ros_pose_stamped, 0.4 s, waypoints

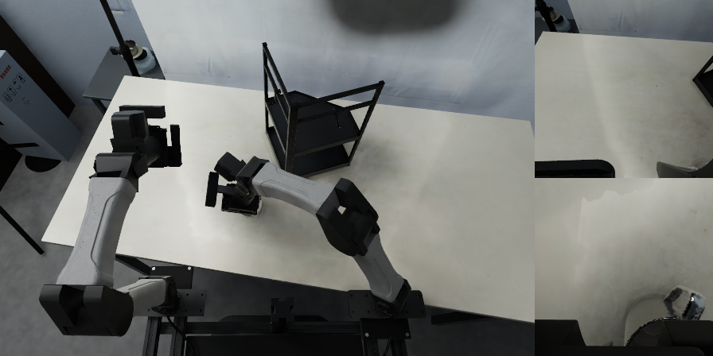R 258 80 62, -2 32 -95, 100 -1 -2, 22. L 338 291 248, 73 -1 -68, -2 -100 0, 73. Camera -96 7 952, 46 2 -89, 1 -100 -2
right_pose: {position: {x: 0.2579, y: 0.0800, z: 0.0616}, orientation: {x: -0.701, y: -0.695, z: -0.107, w: 0.119}}
right_gripper: {position: 0.0222}
left_pose: {position: {x: 0.3383, y: 0.2911, z: 0.2478}, orientation: {x: 0.916, y: -0.011, z: 0.401, w: 0.003}}
left_gripper: {position: 0.0730}

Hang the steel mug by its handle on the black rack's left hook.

right_pose: {position: {x: 0.2579, y: 0.0820, z: 0.0616}, orientation: {x: -0.703, y: -0.692, z: -0.114, w: 0.115}}
right_gripper: {position: 0.0206}
left_pose: {position: {x: 0.3383, y: 0.2911, z: 0.2476}, orientation: {x: 0.916, y: -0.011, z: 0.401, w: 0.003}}
